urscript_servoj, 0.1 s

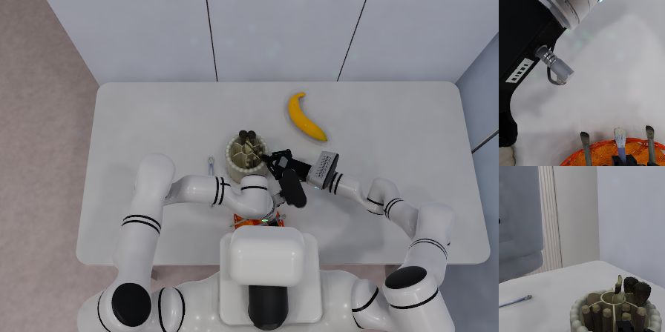R joints 34 98 -153 -43 14 -49 37, 413 -27 126, 46 85 -25, 88 -48 -1, 0. L joints -78 -108 155 79 112 61 -200, 251 -46 58, 6 -17 -98, -95 -31 0, 7. Camera -35 30 1269, 35 -1 -94, -3 -100 0
servoj([0.5899, 1.7122, -2.6632, -0.7556, 0.2524, -0.8469, 0.6384]) # right
rq_move(255) # right
servoj([-1.3603, -1.8772, 2.7057, 1.3752, 1.9594, 1.0654, -3.4879]) # left
rq_move(226) # left

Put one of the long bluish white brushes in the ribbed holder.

servoj([0.5899, 1.7115, -2.6674, -0.7590, 0.2508, -0.8308, 0.6385]) # right
servoj([-1.3569, -1.8732, 2.7057, 1.3799, 1.9594, 1.0628, -3.4879]) # left
rq_move(255) # left
